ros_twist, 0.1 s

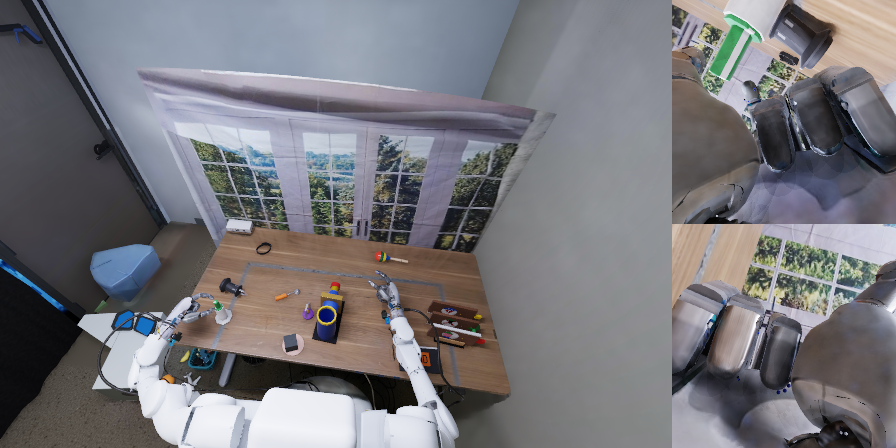R 638 -197 163, 45 89 10, -82 36 45, 95, tips -59 -116 225, -58 -230 224, -17 -148 123, 4 -150 118, 19 -160 112. L 475 494 141, 37 -77 -52, 90 44 -2, 41, tips -70 135 225, -72 188 225, -34 144 124, -13 145 122, 3 152 113. Camera -98 -29 1280, 69 1 -72, 5 -100 4

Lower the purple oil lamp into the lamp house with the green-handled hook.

right_twist: {linear: {x: 0.000, y: 0.000, z: 0.000}, angular: {x: 0.00, y: 0.00, z: 0.00}}
right_gripper: {position: 0.095}
right_thumb: {thumb_x: 0.000, thumb_y: 0.000, thumb_z: 0.000}
right_index: {index_x: 0.000, index_y: 0.000, index_z: 0.000}
right_middle: {middle_x: 0.000, middle_y: 0.000, middle_z: 0.000}
right_ring: {ring_x: 0.000, ring_y: 0.000, ring_z: 0.000}
right_little: {little_x: 0.000, little_y: 0.000, little_z: 0.000}
left_twist: {linear: {x: 0.001, y: 0.003, z: 0.003}, angular: {x: 0.00, y: 0.00, z: 0.00}}
left_gripper: {position: 0.041}
left_thumb: {thumb_x: 0.000, thumb_y: 0.000, thumb_z: 0.000}
left_index: {index_x: 0.000, index_y: 0.000, index_z: 0.000}
left_middle: {middle_x: 0.000, middle_y: 0.000, middle_z: 0.000}
left_ring: {ring_x: 0.000, ring_y: 0.000, ring_z: 0.000}
left_little: {little_x: 0.000, little_y: 0.000, little_z: 0.000}
